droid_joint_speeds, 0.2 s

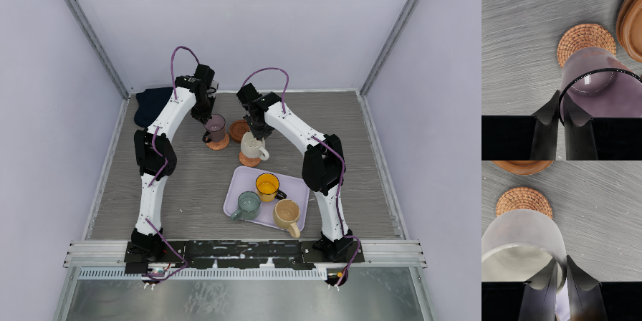R joints 34 123 114 -62 12 8, 398 -74 134, 38 0 -92, 37 -92 15, 8. L joints -20 135 133 -68 -6 -4, 481 149 130, 36 -3 -93, -24 -97 -6, 5. Camera -172 -19 962, 49 3 -87, 0 -100 -3

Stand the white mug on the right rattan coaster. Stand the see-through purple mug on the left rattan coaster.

[0.02, 0.09, 0.03, 0.04, 0.02, 0.02, 1.00, 0.02, -0.01, -0.13, 0.12, 0.00, 0.00, 1.00]
